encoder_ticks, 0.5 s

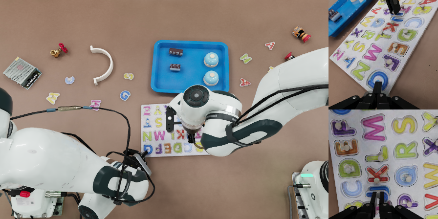R joints 58 20 10 -134 -9 154 -14, 175 -48 38, 0 0 -100, 100 0 0, 8. L joints -105 18 10 -154 107 139 -139, 90 133 22, 62 -36 -70, -74 -57 -36, 0. Camera -110 23 1043, 35 3 -93, 1 -100 -3
2711,2280,2159,519,1942,3797,1894,8,853,2247,2158,295,3264,3626,467,0

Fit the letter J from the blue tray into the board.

2710,2307,2155,529,1934,3813,1881,0,854,2275,2154,304,3267,3632,457,0
